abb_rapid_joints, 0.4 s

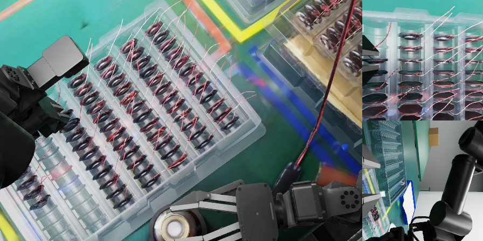R joints 33 -28 28 -108 -4 -23 24, 222 5 177, 50 87 -4, 87 -50 0, 36. L joints -56 19 -83 -64 7 36 -52, 496 61 45, 0 -26 -97, -100 0 0, 13. Camera 187 32 884, 21 -15 -97, -60 -80 0
T_ROB_R: MoveAbsJ [32.7,-27.8,27.7,-107.7,-4.5,-23.0,24.1], vmax, fine, tool0;
T_ROB_R: g_MoveTo 36.5;
T_ROB_L: MoveAbsJ [-55.8,18.8,-83.0,-64.0,6.6,36.4,-51.8], vmax, fine, tool0;
T_ROB_L: g_MoveTo 13.2;

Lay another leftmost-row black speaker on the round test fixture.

T_ROB_R: g_MoveTo 37.5;
T_ROB_L: MoveAbsJ [-56.0,27.1,-82.5,-78.8,7.4,43.1,-52.0], vmax, fine, tool0;
T_ROB_L: g_MoveTo 14.0;
